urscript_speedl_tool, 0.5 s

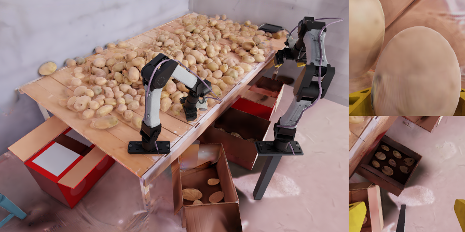R 549 575 1021, 2 90 44, 100 -2 0, 94. L 67 846 974, -16 94 30, 26 34 -91, 66. Camera 1325, 0 66 75, 100 0 0

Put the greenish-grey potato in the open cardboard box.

speedl(in_tool([0.000, 0.000, 0.000, 0.00, 0.00, 0.00]), a=5) # right
rq_move(0) # right
speedl(in_tool([-0.002, 0.117, -0.084, -0.10, 0.01, -0.05]), a=5) # left
rq_move(189) # left
